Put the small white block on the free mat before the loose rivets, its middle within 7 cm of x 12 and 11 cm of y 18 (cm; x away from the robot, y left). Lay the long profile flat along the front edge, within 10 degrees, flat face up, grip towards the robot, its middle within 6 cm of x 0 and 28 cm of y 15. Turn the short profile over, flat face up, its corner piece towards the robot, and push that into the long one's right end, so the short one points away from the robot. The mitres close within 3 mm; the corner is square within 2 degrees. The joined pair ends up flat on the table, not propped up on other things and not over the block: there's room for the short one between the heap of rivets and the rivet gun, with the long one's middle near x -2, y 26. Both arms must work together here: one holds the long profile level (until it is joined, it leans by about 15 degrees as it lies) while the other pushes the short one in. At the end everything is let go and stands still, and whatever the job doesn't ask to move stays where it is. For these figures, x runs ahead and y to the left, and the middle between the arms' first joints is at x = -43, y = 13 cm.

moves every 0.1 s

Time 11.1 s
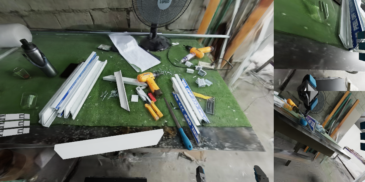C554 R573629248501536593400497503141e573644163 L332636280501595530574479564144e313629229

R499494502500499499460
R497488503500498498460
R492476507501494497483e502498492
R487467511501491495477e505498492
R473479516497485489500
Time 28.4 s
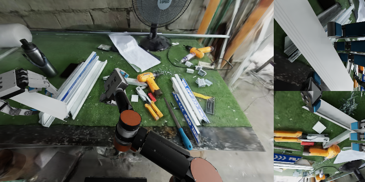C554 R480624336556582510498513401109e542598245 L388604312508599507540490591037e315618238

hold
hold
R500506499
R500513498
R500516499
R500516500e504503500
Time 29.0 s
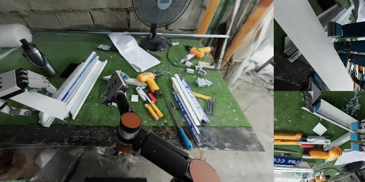C554 R480629336556582510498513401109e543600245 L388604312508599507540490591037e315618238

R501509500e504499502
R502502501
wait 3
R500501500
R500502500
R500502500
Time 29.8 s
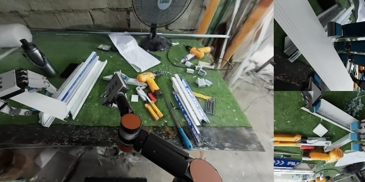C554 R480631336556582510498513401109e544600245 L388604312508599507540490591037e315618238

R500502500
R500502500
R500502500
R500502500
R500503500
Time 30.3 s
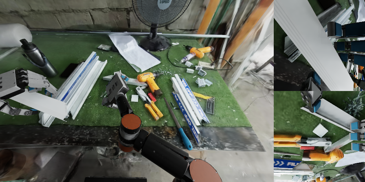C554 R480632336556582510498513401109e544600245 L388604312508599507540490591037e315618238

R500503500
hold
R500500500
hold
R500499500
hold
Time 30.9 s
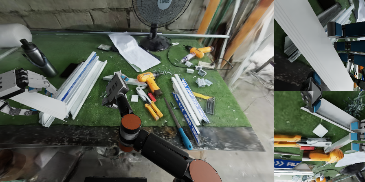C554 R480632336556582510498513401109e543601245 L388604312508599507540490591037e315618238

R500498500
R500498500
hold
hold
hold
R501500494
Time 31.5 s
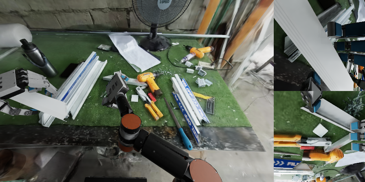C554 R480632336556582510498513401109e543600245 L388604312508599507540490591037e315618238

R503501488
R504502487
R503502490
R503502490
R503503488
